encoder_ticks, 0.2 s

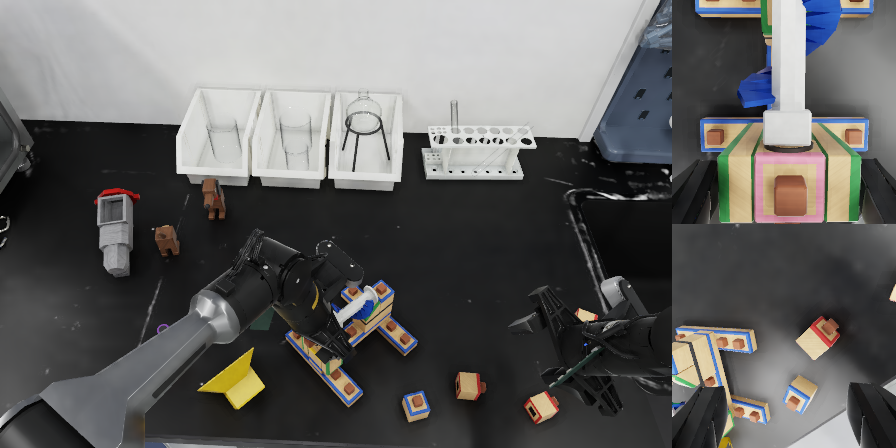R joints -1 78 -58 25 58 41, 295 -224 175, 36 34 -87, -67 -56 -49, 56. L joints -32 107 -85 -6 61 16, 339 64 123, 18 -20 -96, -71 -70 1, 63. Camera -1 24 766, 65 3 -76, 5 -100 0
2039,2941,1387,2330,2706,2511,56,1684,3261,1080,1975,2741,2227,63

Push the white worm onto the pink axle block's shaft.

2039,2941,1387,2330,2706,2511,56,1685,3268,1093,1974,2747,2228,22
